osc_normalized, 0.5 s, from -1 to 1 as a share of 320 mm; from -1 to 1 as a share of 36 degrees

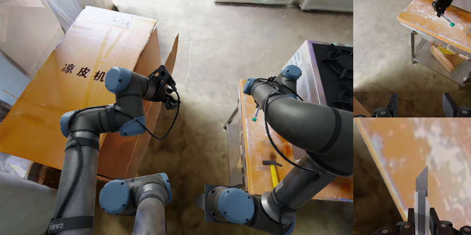R 539 -468 109, -3 2 -100, -39 -92 -1, 20. L 399 31 392, 33 -52 -79, -85 -53 0, 60. Camera 10 6 1052, 41 1 -91, 7 -100 2

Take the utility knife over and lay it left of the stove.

[0.020, -0.111, -0.222, -0.020, -0.021, 0.050, 0.99, 0.000, 0.000, 0.000, 0.000, 0.000, 0.000, -0.38]
